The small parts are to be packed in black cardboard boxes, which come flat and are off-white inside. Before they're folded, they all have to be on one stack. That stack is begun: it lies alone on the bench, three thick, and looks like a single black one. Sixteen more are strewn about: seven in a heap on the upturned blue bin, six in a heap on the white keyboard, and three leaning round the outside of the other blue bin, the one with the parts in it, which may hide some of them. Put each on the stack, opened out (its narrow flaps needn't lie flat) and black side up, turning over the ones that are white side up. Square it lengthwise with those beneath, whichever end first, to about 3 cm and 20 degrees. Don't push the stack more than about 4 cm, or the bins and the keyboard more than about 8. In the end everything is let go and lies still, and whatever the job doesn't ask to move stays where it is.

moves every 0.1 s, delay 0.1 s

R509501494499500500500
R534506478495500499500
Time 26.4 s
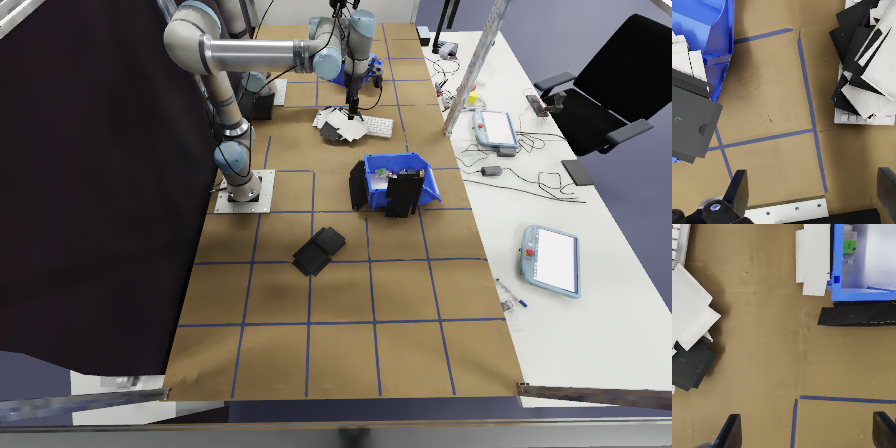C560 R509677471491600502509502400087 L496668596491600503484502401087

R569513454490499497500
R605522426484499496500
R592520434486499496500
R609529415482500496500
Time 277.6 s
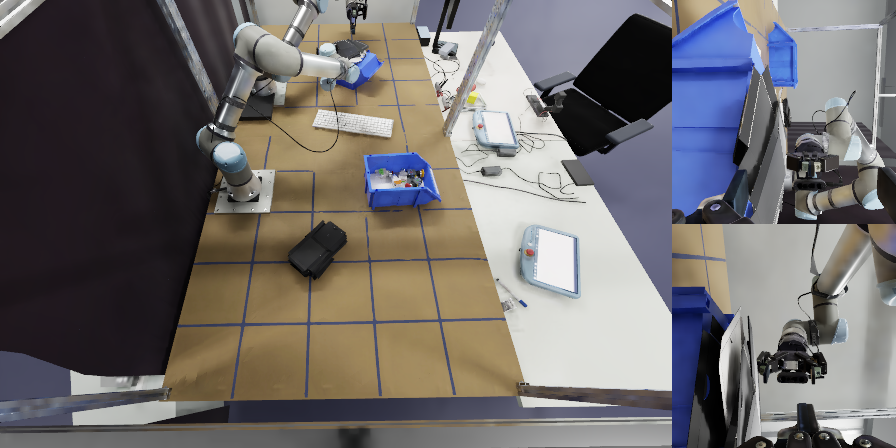C560 R497702643514497599499400497000 L523706701507507401502400493087

L504518512491493499500
L502510506495496499500
L501505503498498500500
L500503502
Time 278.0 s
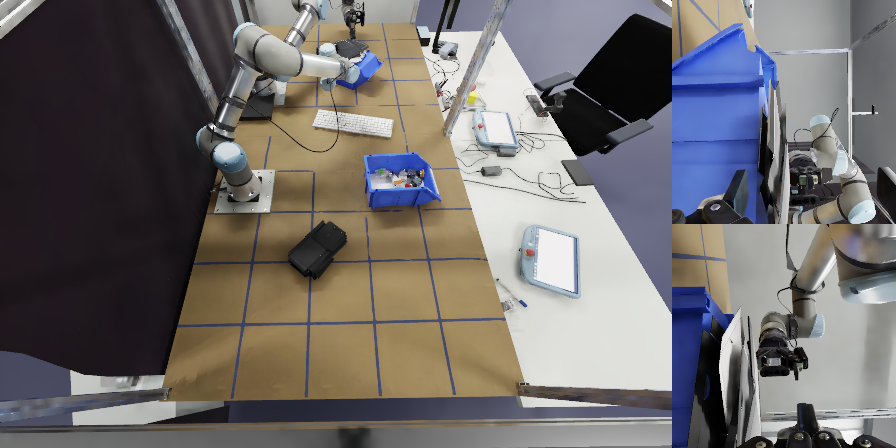C560 R497703643514497599499400497000 L524712704515497401501400503087

L500502501
hold
hold
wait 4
R501499494500500500516 L501502498500500500460
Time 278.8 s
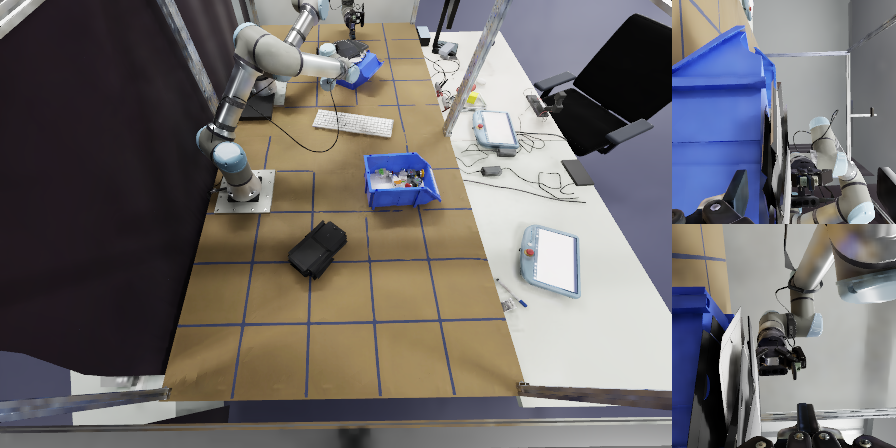C560 R497703643514497599499400497000 L524712705516496401501400504087

R502498488500501500516 L502504496500500499460
R502497482499501500516 L503507494500500499460
R503496478499501500516 L505508492
R502496482499501500509 L504506493500500500461
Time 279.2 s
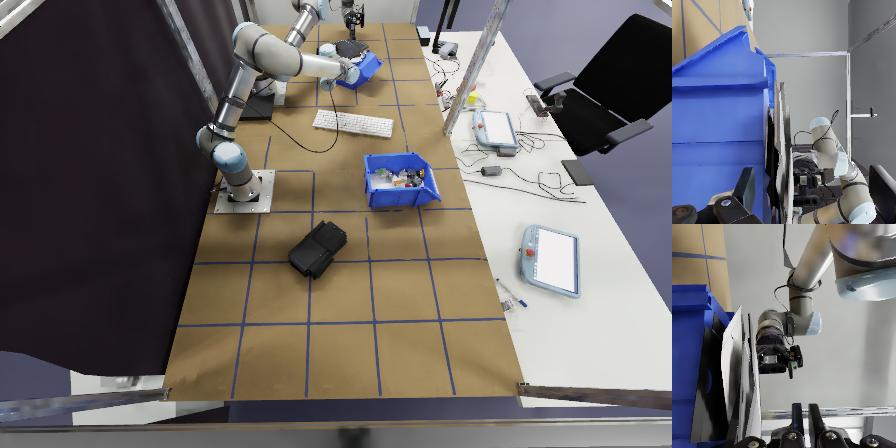C560 R497702641515497599500400497012 L524714704516496401501400504071

R502496482499501500517 L504505493500500500476
R502496481499501500517 L503505492500500500491
R502495479499502500517 L503505491500500500492
R502495477499502500517 L502506490
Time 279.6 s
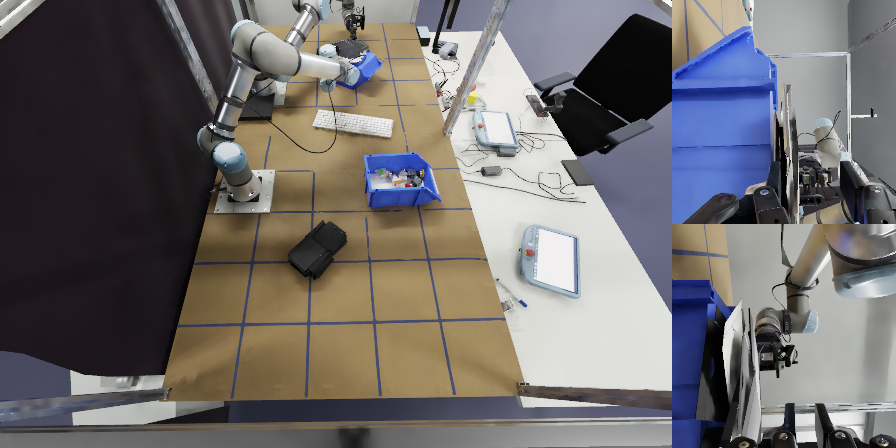C560 R498702637516498599500400498020 L525716703516496401501400505041

R501496482499502500510 L502504492
R501496481499501500517 L502502491
R502496480499501500517 L502501491
R502496478499501500517 L502500490
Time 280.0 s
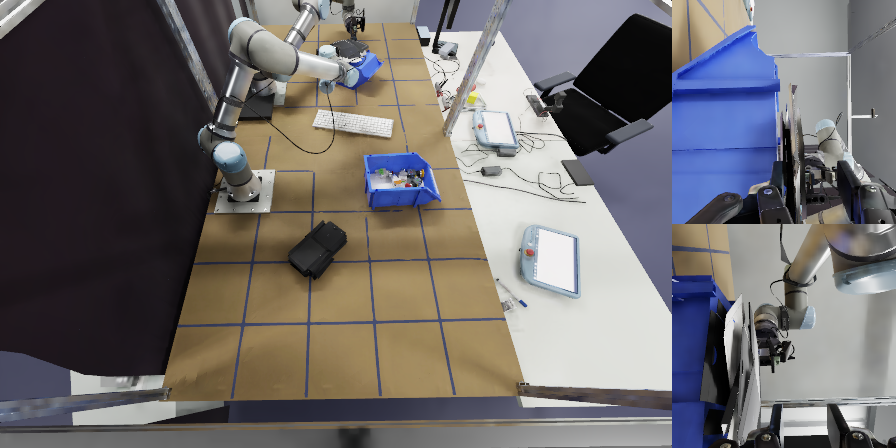C560 R498701632518499598500400499033 L526717701516495401501400505040

R502495477499502500517 L502500490
R502496482499502500509 L502500492
R501497487 L502499488
R501498492 L503498485
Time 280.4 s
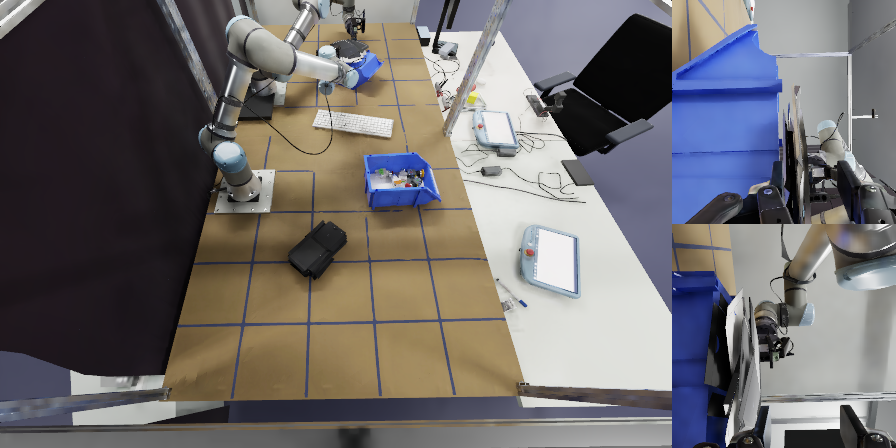C560 R499700627519500598500400500050 L526718699516495401501400505040

R500499496 L503497485
R500499498 L503497483
L503497481
L504497479
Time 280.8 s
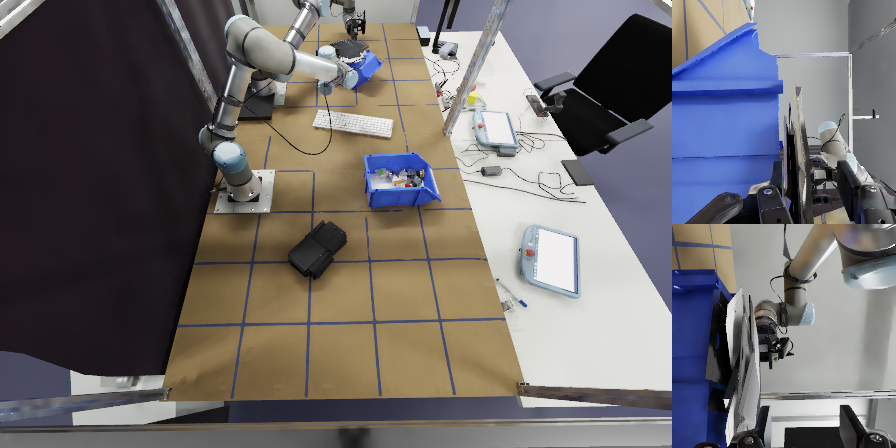C560 R499699626519500598500400500049 L527718695516495401501400505040

L503497482
L503497485
L502497489500501499460
L502497492500501499460
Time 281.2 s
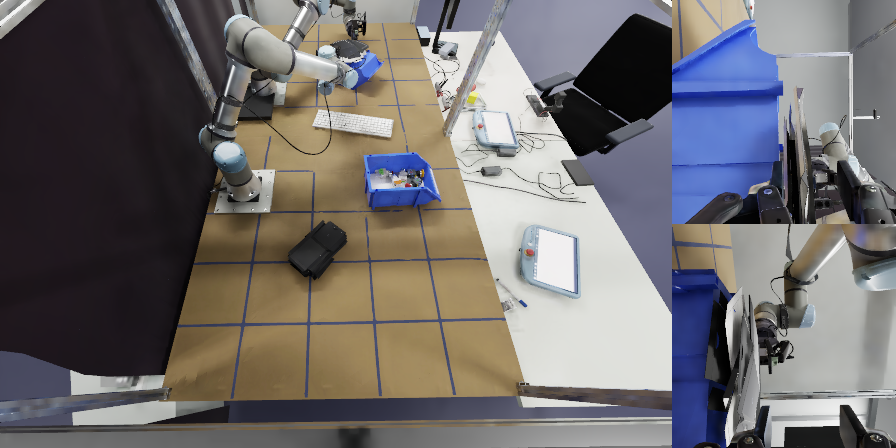C560 R499699626520500598500400500049 L527718691516495401501400505040

L501496495500500499460
L501495497
L501494498501500500469
L501494499501500500483
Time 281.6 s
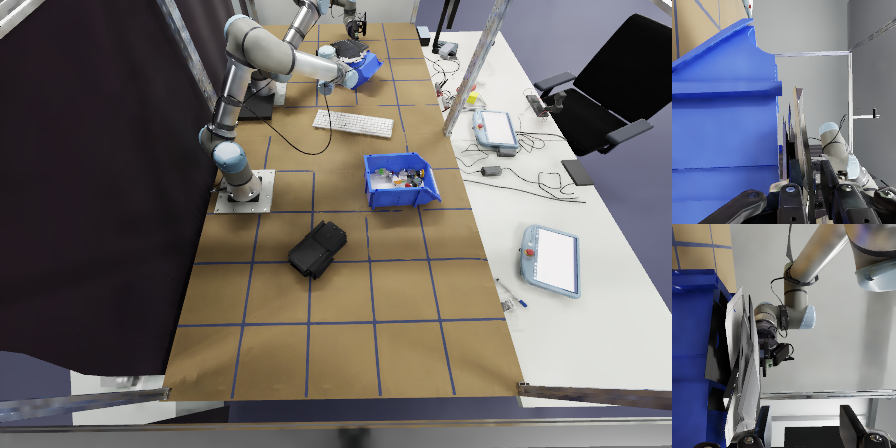C560 R499699626520500598500400500049 L527718690516495401501400505009

L501493499
L501493499
L500490498
L499488498499500500499
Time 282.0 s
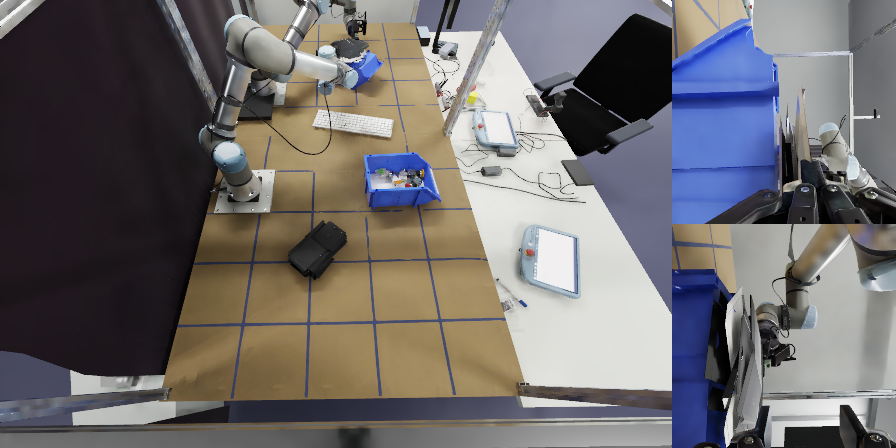C560 R499699626520500598500400500049 L528717690516496401501400504001

L499486497
L499485497
L499485498499500501499
L499486498
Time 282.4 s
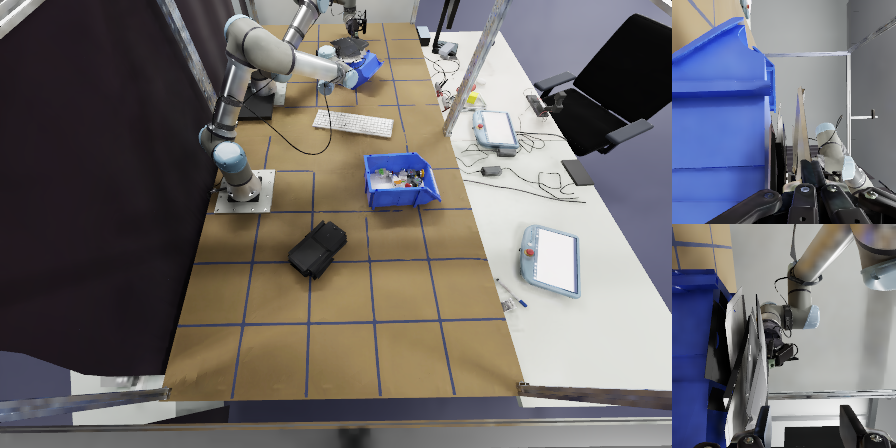C560 R499699626520500598500400500049 L527714689516495401501400505001

L499487498
L499488498499500501499
L499489498
L499489499
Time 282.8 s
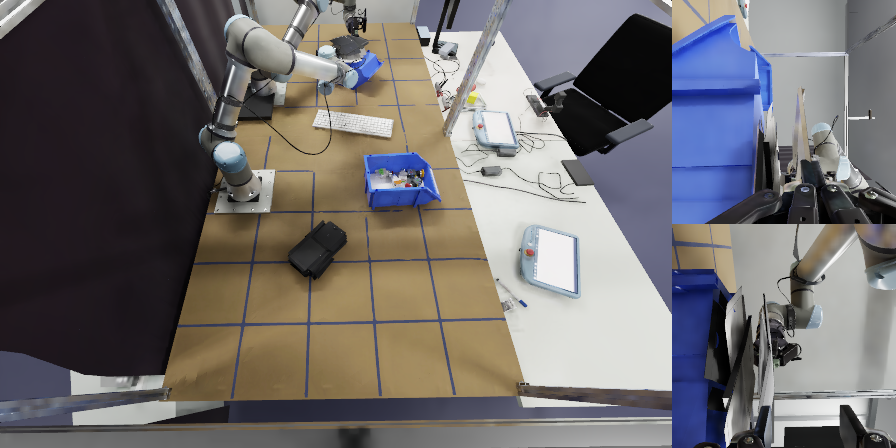C560 R499699626520500598500400500049 L527712689516494401502400506001

L499491499
L499491499
L499492499499500501499
L499492499
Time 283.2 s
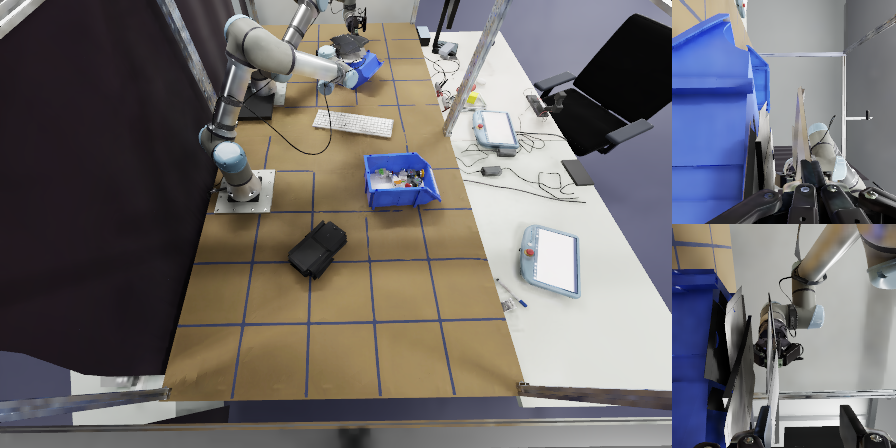C560 R499699626520500598500400500049 L527710688516494401502400507001

L499492499
L499492499
L499493500
L499493500
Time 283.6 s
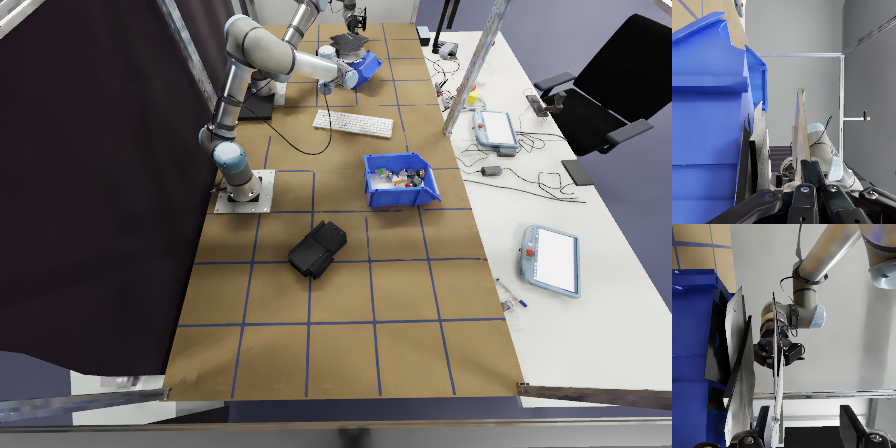C560 R499699626520500598500400500049 L527709688516493402503400508001

L499493500
L499493499
L499493499
L499493499
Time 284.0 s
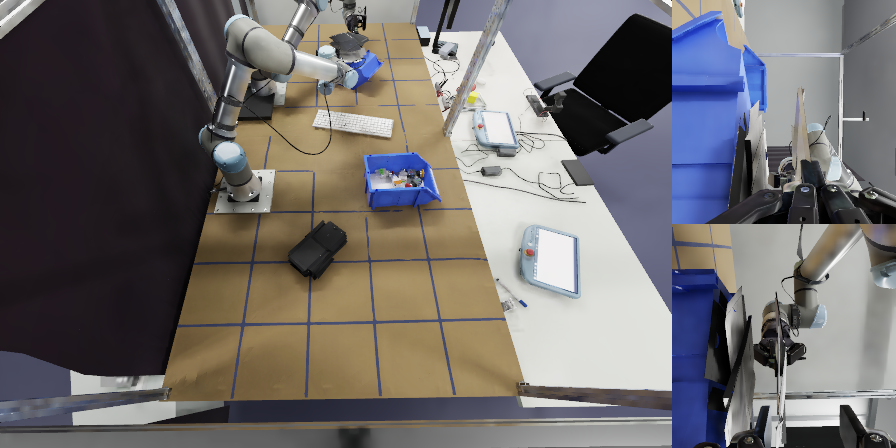C560 R499699626520500598500400500049 L526708688516493402503400508001

L499493499499500500499
L500493500
L500494500
L500495500
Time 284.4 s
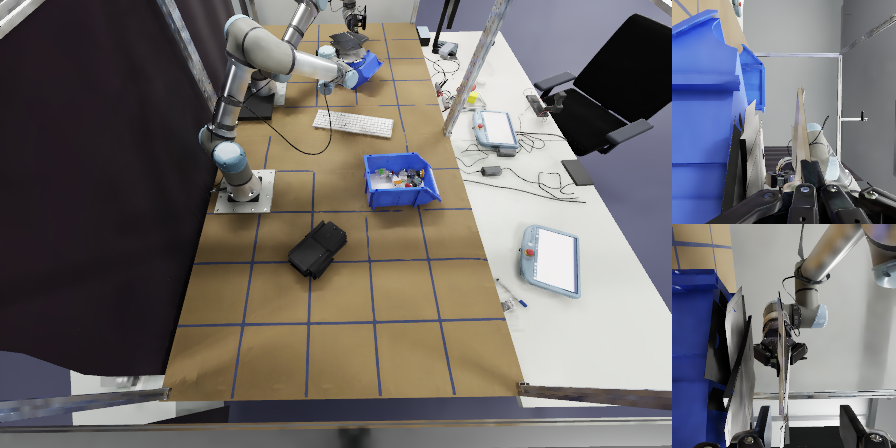C560 R499699626520500598500400500049 L526707688516492402504400508001

L500497500
L500498500
hold
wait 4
R505501503500499500479 L500498497
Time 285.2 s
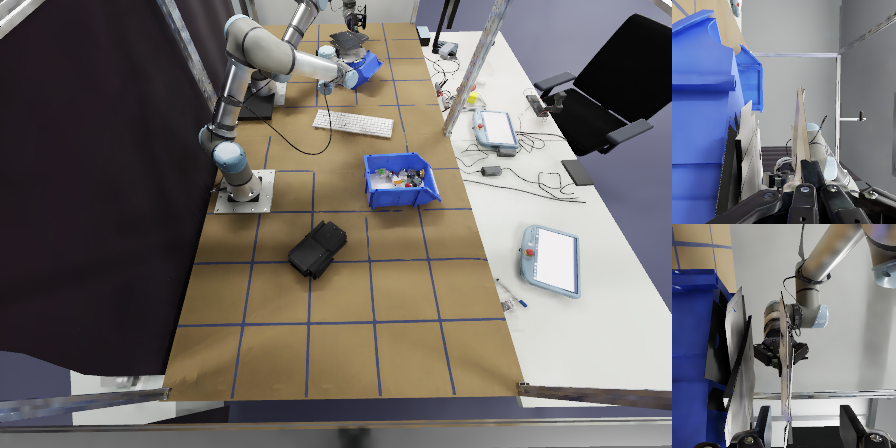C560 R499699626520500598500400500049 L526706688516492402503400509001

R509502507500498500479 L500498494
R513502511500497500479 L500497492
R517503513500496500490 L500497489
R516503513500497500486 L500498490
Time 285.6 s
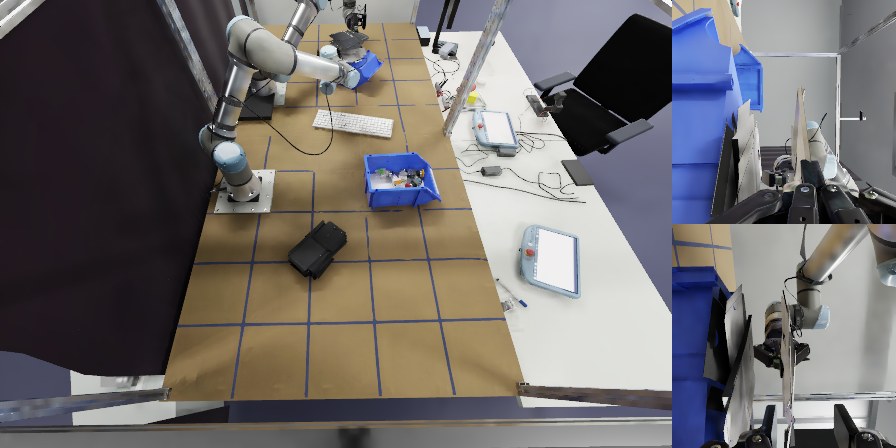C560 R500699627518500598500400500035 L526705687516492402503400509001

R513502516 L500497488
R510501518 L501497487
R507501521 L501496486
R504500519 L501497487
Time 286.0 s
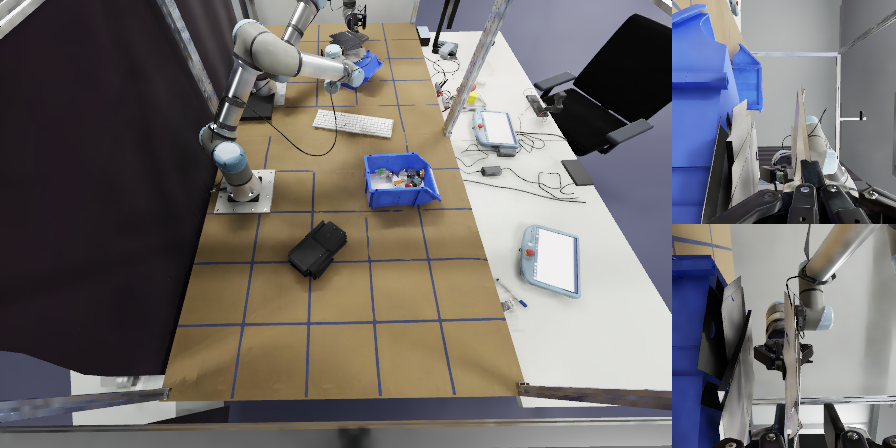C560 R504700631516500599500400500028 L526704684516492402503400509001

R504500520 L501498490
R504500519 L500499494
R504500519 L500500496
R503500519 L500500498
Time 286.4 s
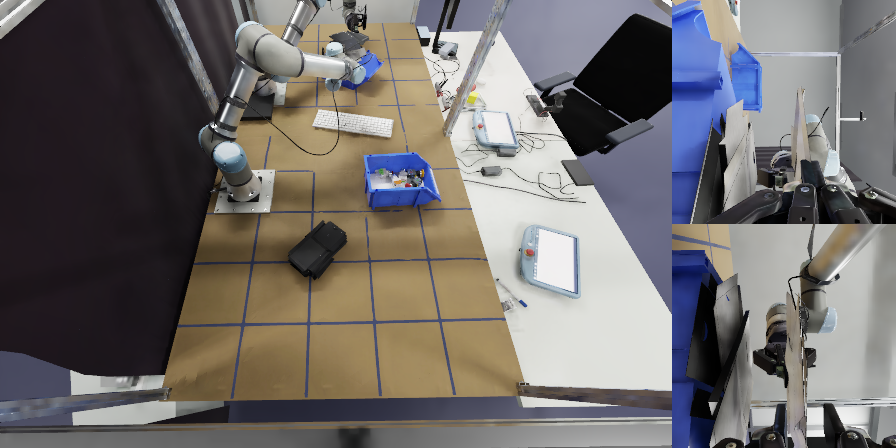C560 R505700636516500599500400500028 L526704682516492402503400509001

R503500516
R502500514
R502500511
R501501508500500501472
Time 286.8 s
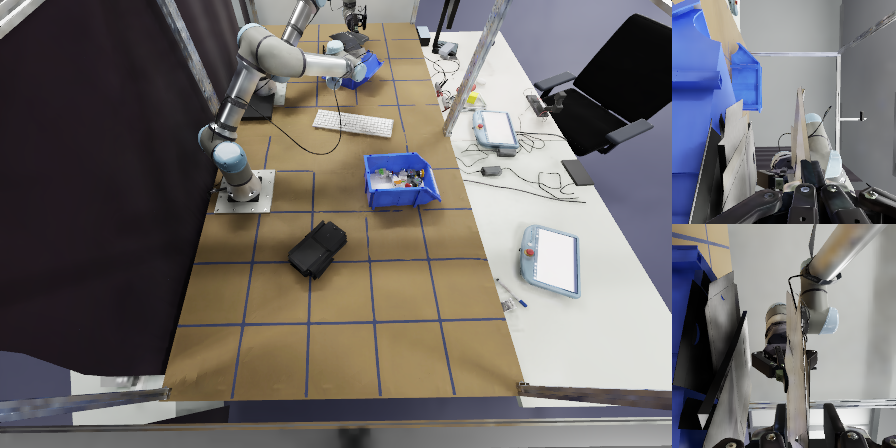C560 R505700640516500599500400500028 L526704682516492402503400509001

R501501505500500501472
R500501503500500501472
hold
R500500501500500500479
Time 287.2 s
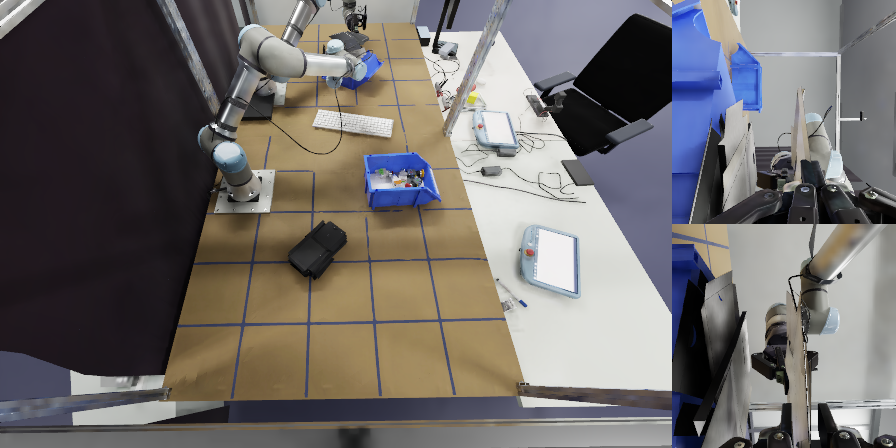C560 R506700641516500599500400500020 L526704682516492402503400509001

R500500500500500500494
hold
hold
hold
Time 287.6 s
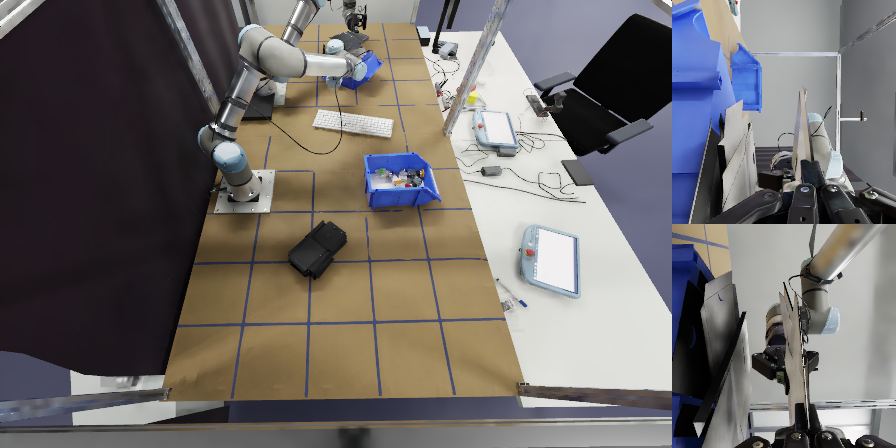C560 R506700641516500599500400500003 L526704682516492402503400508001

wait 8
L500500500500500501535
L500500500500500501535
L500500500500500500535
L501500500501500500535
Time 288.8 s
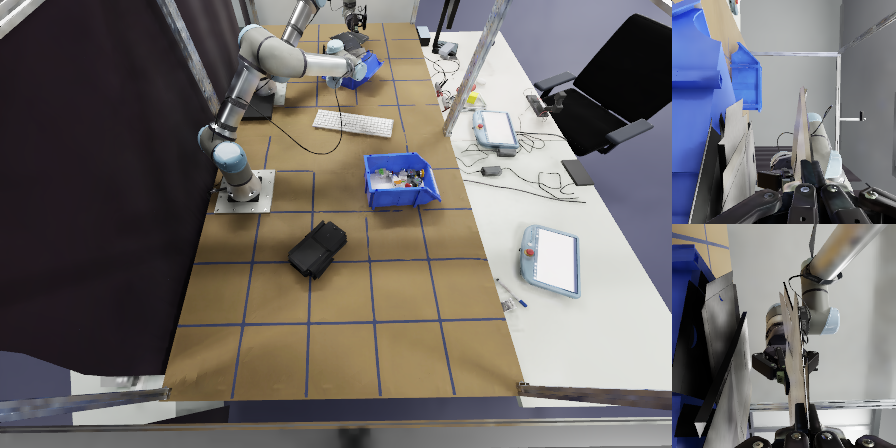C560 R506700641516500599500400500003 L526704682516492402504400509005

L501500500501500500527
L501500500500500500512
hold
hold
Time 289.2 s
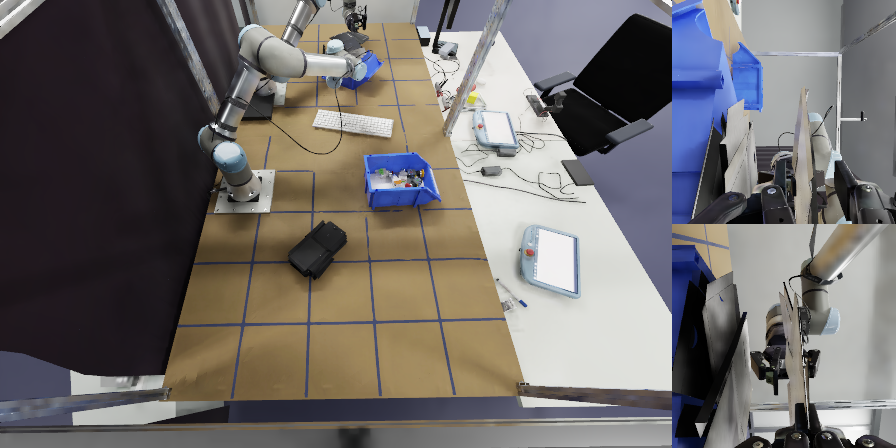C560 R505700641516500599500400500003 L526704682516492402504400508036

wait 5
R500499501 L499501501
R500499501 L499501502
R500498498 L499501505
R500497496 L498501507
R499497495 L498500509
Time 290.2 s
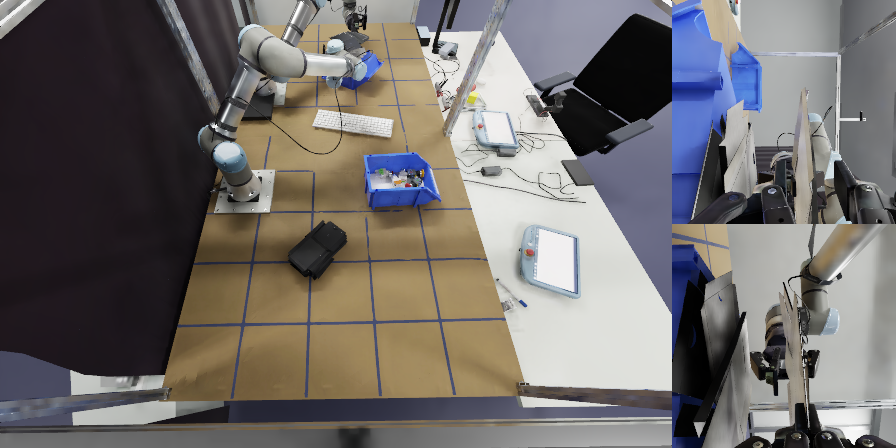C560 R506700641516500599500400500003 L527704682516492402504400509035

R499499493 L498500510
R498499493 L498500509
R499500494 L498500509
R499500494 L498500508
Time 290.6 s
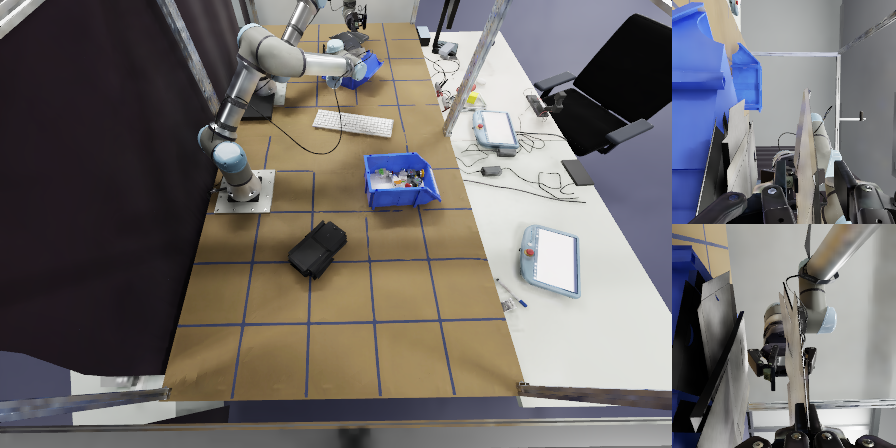C560 R505699640516500599500400500003 L526704684516492402504400509035

R499500494 L498500507
R499500495 L498500507
R499500495 L498500506
R499500496 L498500506
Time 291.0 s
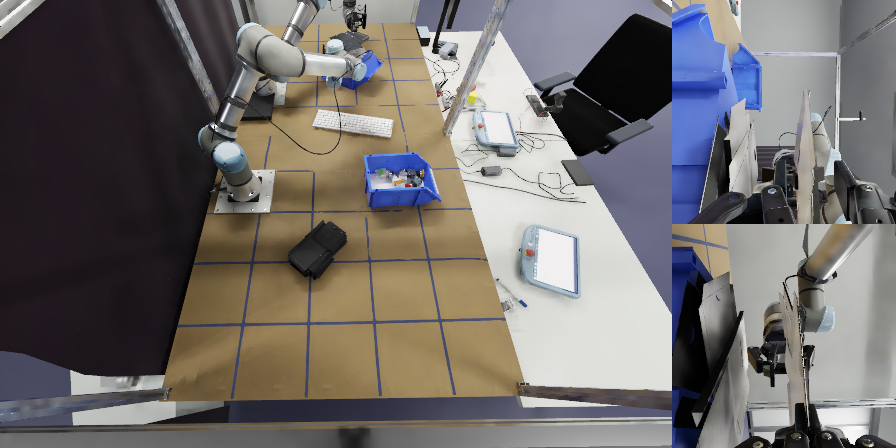C560 R505699638516500599500400500003 L526704685516492402504400509035

R499500496 L498500506
R499500496 L498500505
R499500496 L498500505
R499500496 L498500505
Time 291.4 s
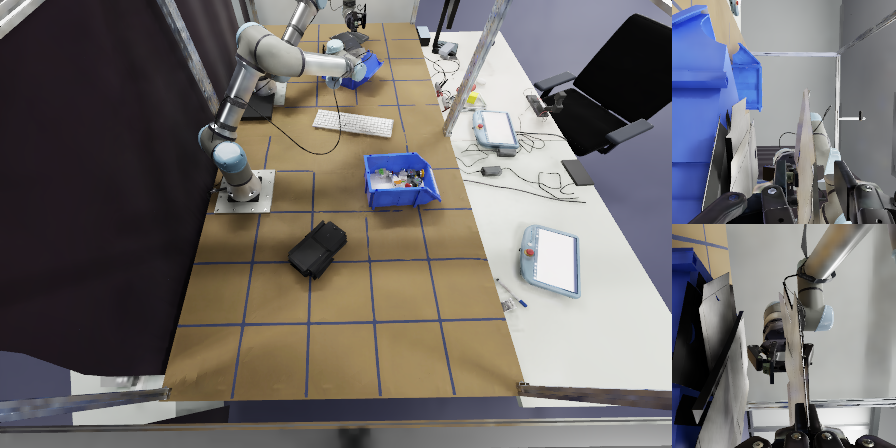C560 R505698638516500599500400500003 L526704687516492402504400509035

R499500496 L498500505
R499500496 L499500505
R499500496 L499500505
R499500496 L499500505
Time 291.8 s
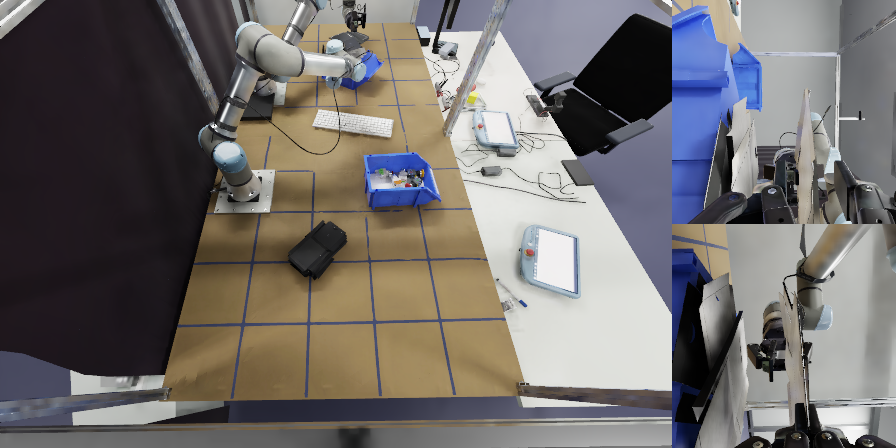C560 R505698637516500599500400500003 L526704688516492402504400509035

R499500496 L498500505
R499500497 L498500504
R499501498 L499500503
L499500502
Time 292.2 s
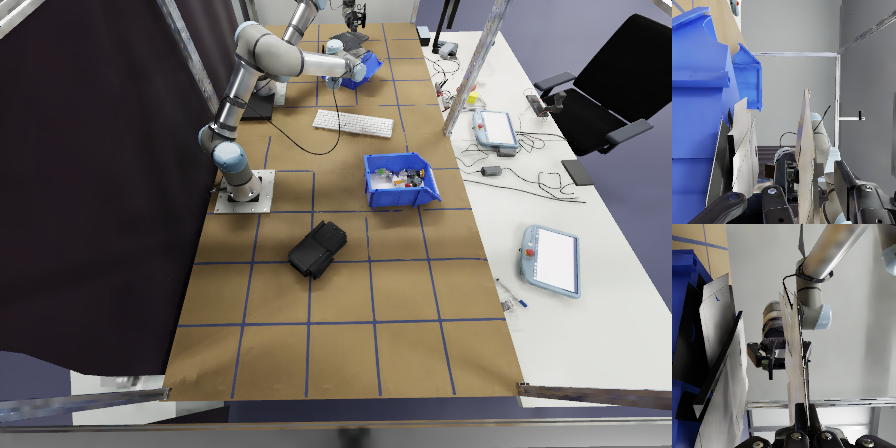C560 R505698636516500599500400500003 L525704689516492402504400509035

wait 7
R501500499
R504500494500499500497
R508500487500497500497
R513500477500495500497
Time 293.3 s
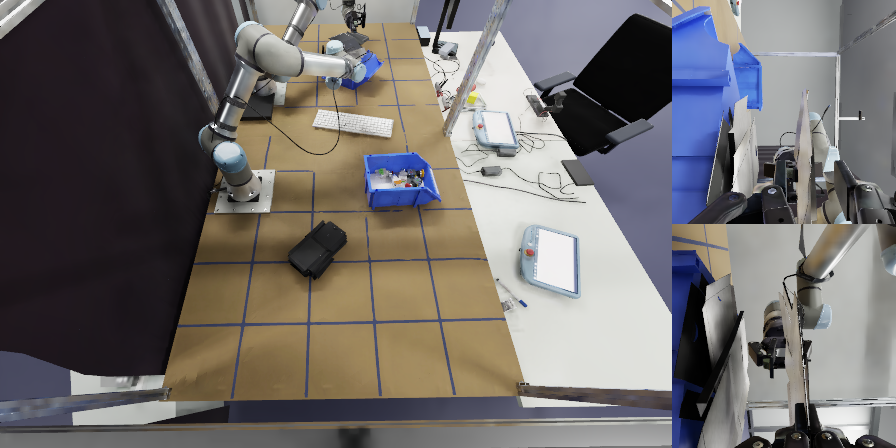C560 R505698635515500599500400500003 L525704689516492402504400509035

R518500467501493500497
R523500455501491501497
R526500444501490501497
R528500432500488501497
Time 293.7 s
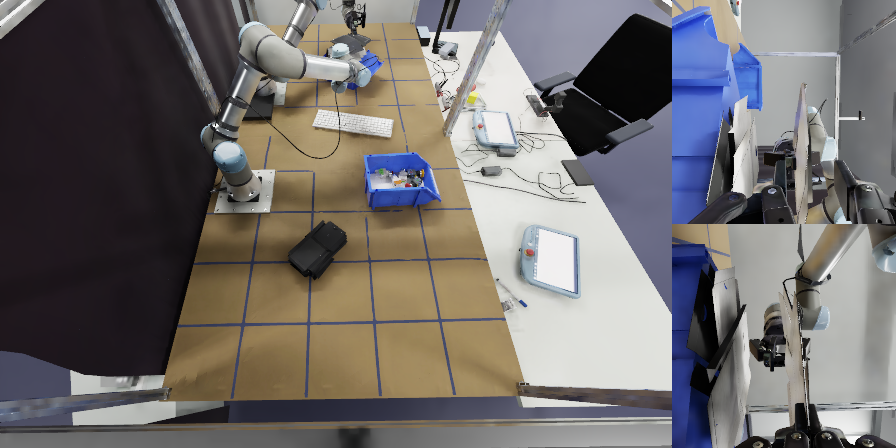C560 R509698628510500599501400500003 L525704689516492402504400509035

R528500420500487501497
R527501408500485501497
R525501396500484501497
R521501385500482502497
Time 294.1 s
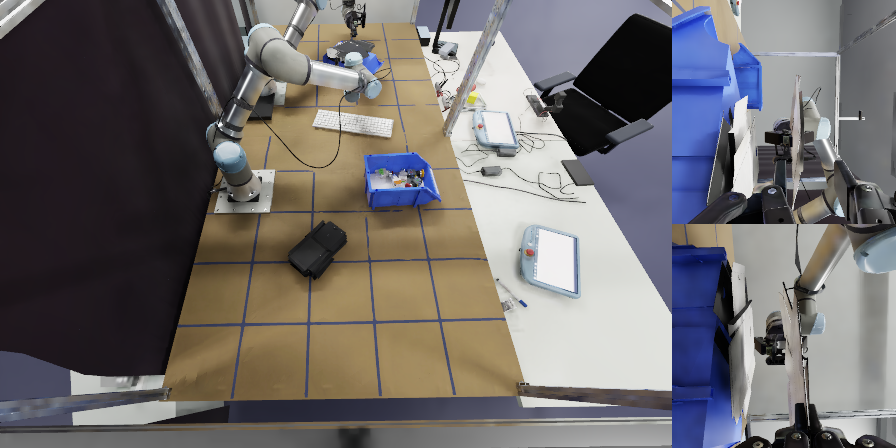C560 R516698610499500600501400500003 L525704689516492402504400509035

R516501375500482502497
R509502366499481502497
R504502395499485501497
R499502389499485501497
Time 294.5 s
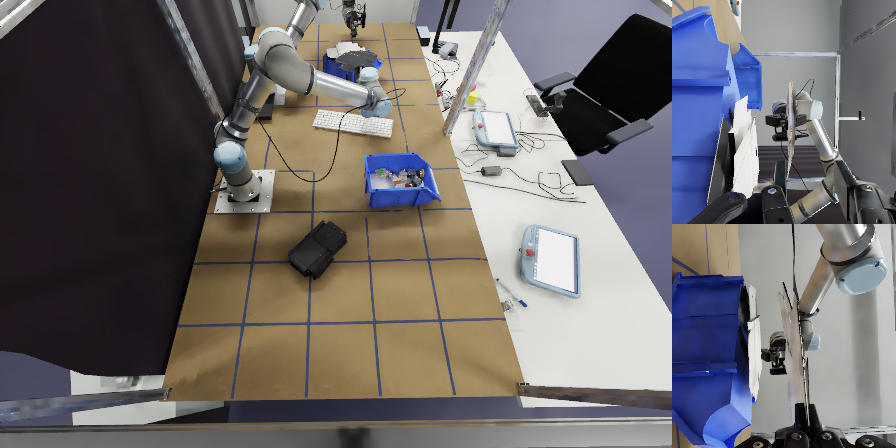C560 R521698581485499599503400500003 L525704689516492402504400509035

R493502382499484501497
R487502367499483502497
R488501393499486501497
R482501385499485502497
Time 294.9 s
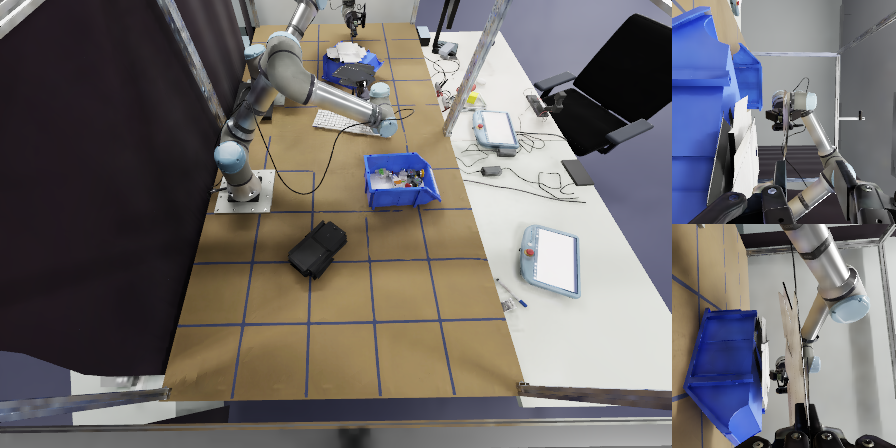C560 R521699553472500596504400501003 L525704689516492402504400509035

R476502379499485501497
R468502366499483502497
R473502393499487501497
R468502388499486501497
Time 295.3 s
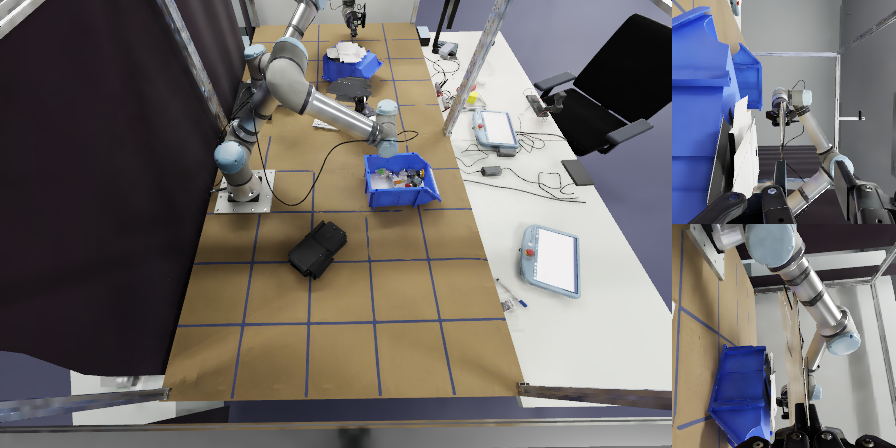C560 R516699524460501591505400503003 L525704689516492402504400509035

R463502386499486501497
R457502378499485502497
R465501404499488501497
R462501404499488501497
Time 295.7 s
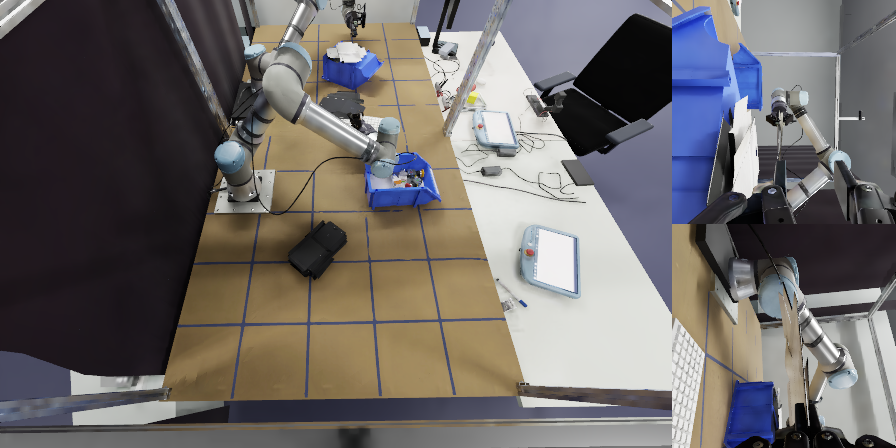C560 R508700497449501586505400504003 L525704689516492402504400509035

R460501406499488501497
R457501404498488501497
R456502405498488501497
R458501413498489501497
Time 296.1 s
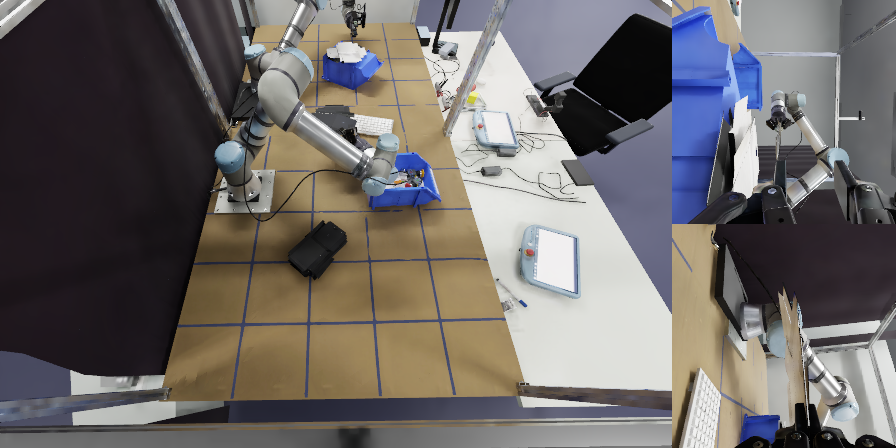C560 R499700474441501580506400506003 L525704689516492402504400509035

R462501425499491501497
R469501440499493501497
R477501457500495501497
R485500473500497501497
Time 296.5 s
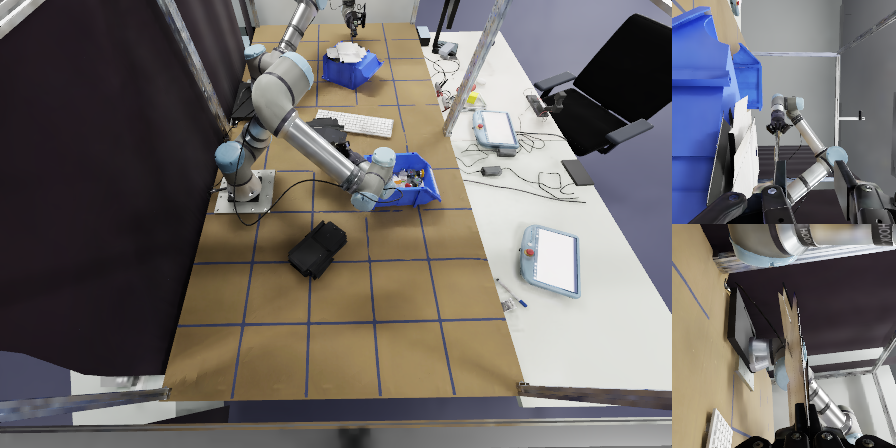C560 R490700455434502575506400507003 L525704689516492402504400509035

R491500485
R495500492
R498500497
hold
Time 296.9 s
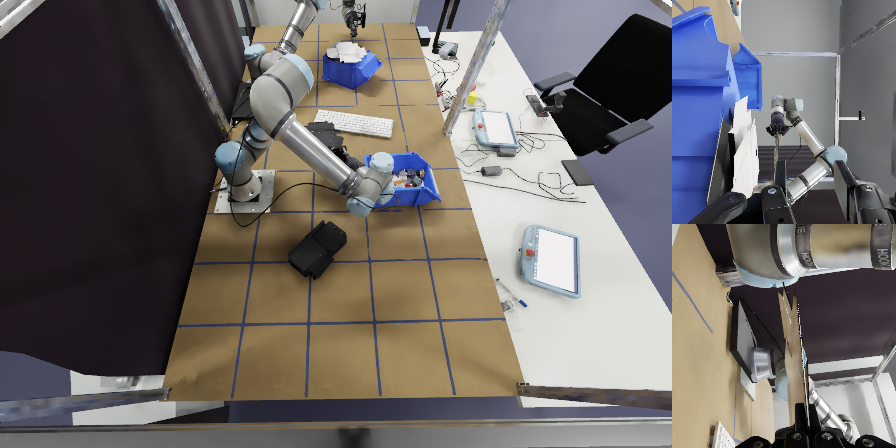C560 R487700450433501574506400507003 L525704689516492402504400509035

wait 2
R502501493499501500497
R508504475498506499497
R516508447497513499497
R522513413495521498497
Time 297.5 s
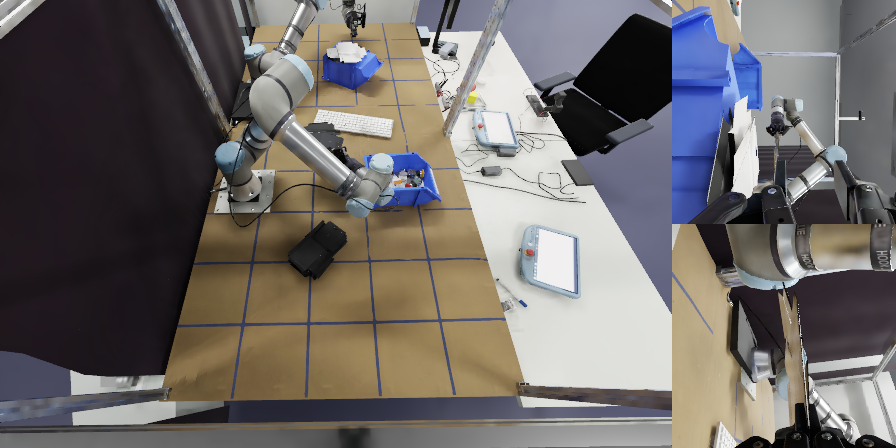C560 R487701447434502575506401508003 L525704689516492402504400509035

R522519379493529498497
R516516397494525498497
R508519375492529498497
R496521357491533499497
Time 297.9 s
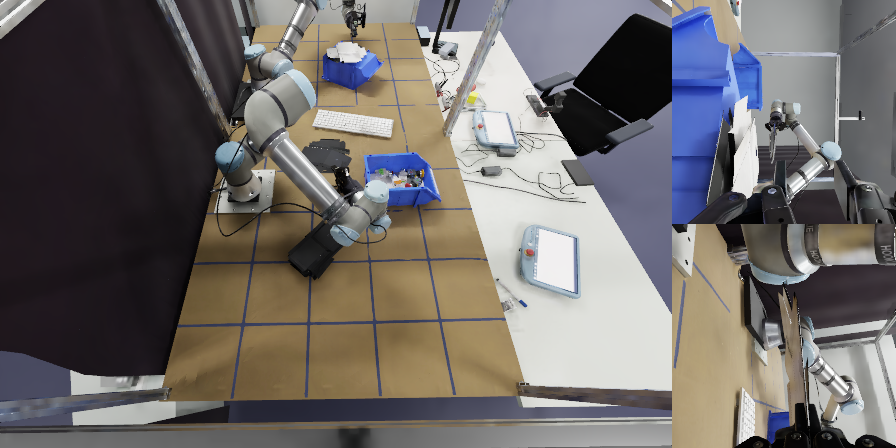C560 R492704424450507586506401511003 L525704689516492402504400509035

R493517382493527499497
R480519364492531500497
R481514400494523500497
R468517385493527501497
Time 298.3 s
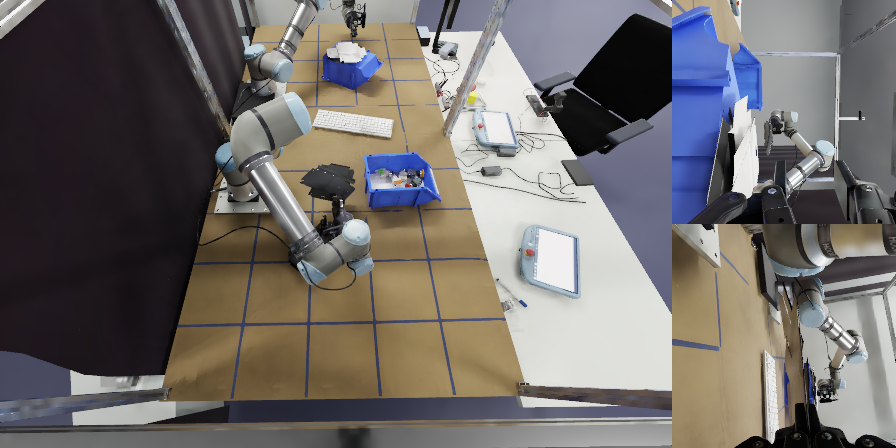C560 R491708394472513595509402516003 L525704689516492402504400509035

R454518377492530501497
R460515400494524501497
R452515400494525501497
R451513412495522501497
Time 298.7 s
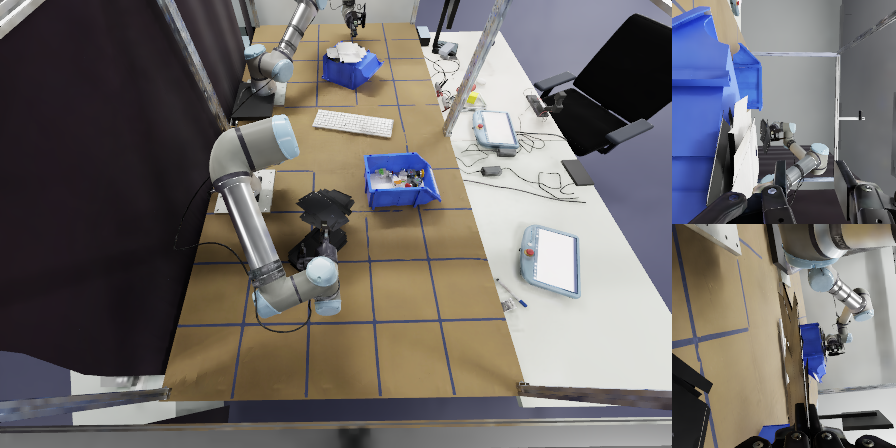C560 R483712367494518598514403519003 L525704689516492402504400509035

R457511428496518501497
R469508449497513501497
R480506469498508501497
R490504484499504501497
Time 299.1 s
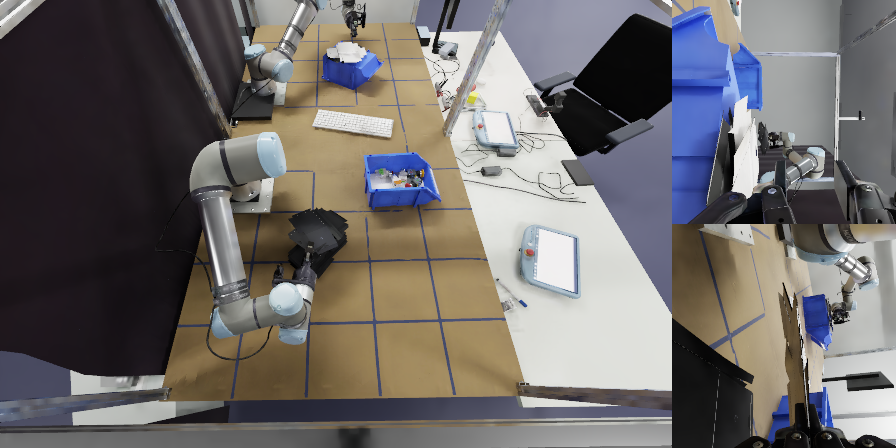C560 R473714349509522597517404520003 L525704689516492402504400509035

R496503492
R499502496
R500501498
hold
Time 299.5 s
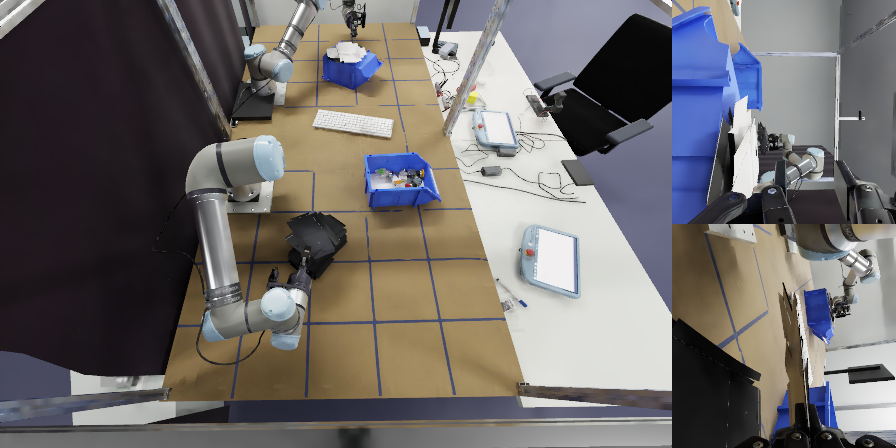C560 R471715346511523597519404520003 L525704689516492402504400509035

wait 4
R500506500
R500512499
R500518499
R500518499
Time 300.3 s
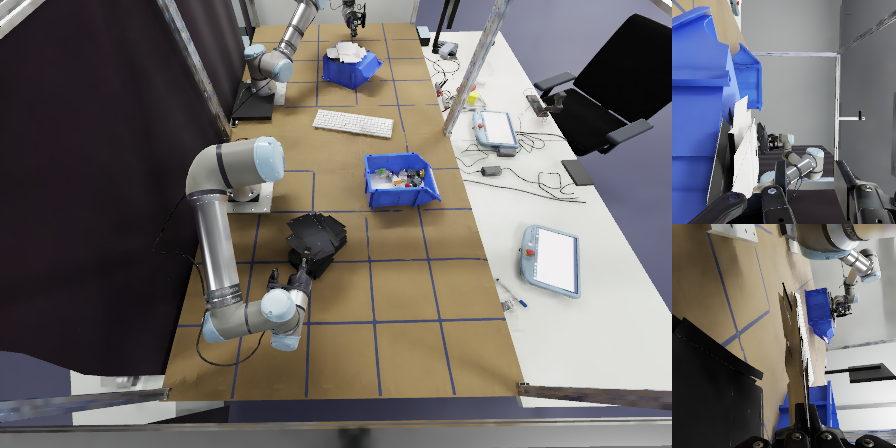C560 R471716345511523597519404521003 L525704689516492402504400509035

R499520499
R499521499
R499522499
R499520500
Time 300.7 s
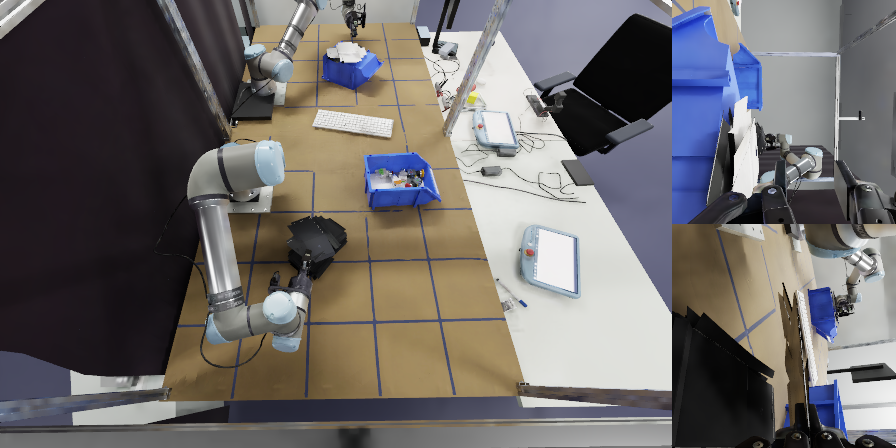C560 R471721345511523597519404521003 L525704689516492402504400509035

R498520499
R497520498
R496519497
R495517497
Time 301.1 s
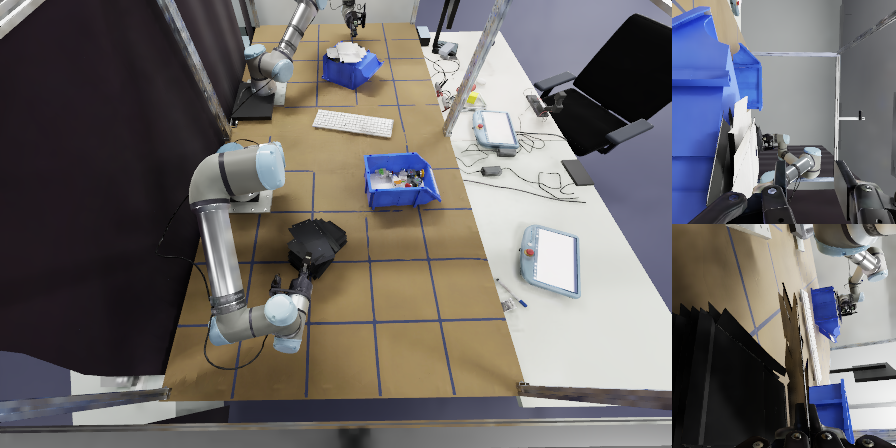C560 R471726345511523597519404521003 L525704689516492402504400509035

R496514497
R497510498
R498508499500500499525
R499506500500500499525
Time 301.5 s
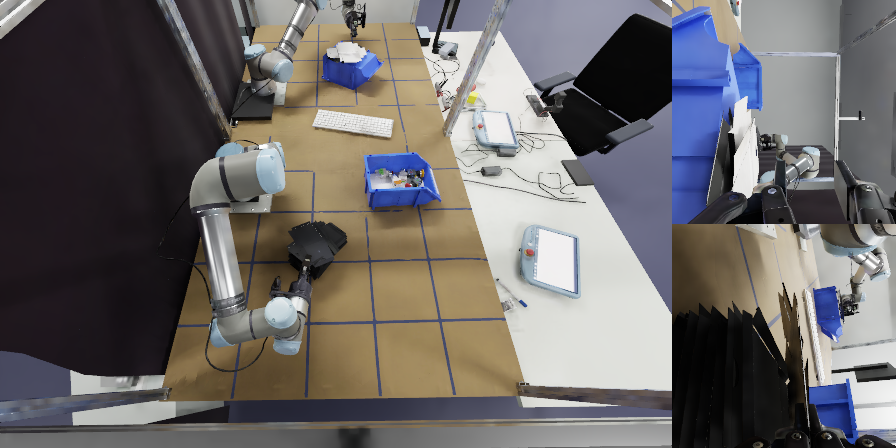C560 R470729344511523597519404520003 L525704689516492402504400509035

R499505500494500504525
R498504501488500510525
R494502498482500515519
R490501496478500518505
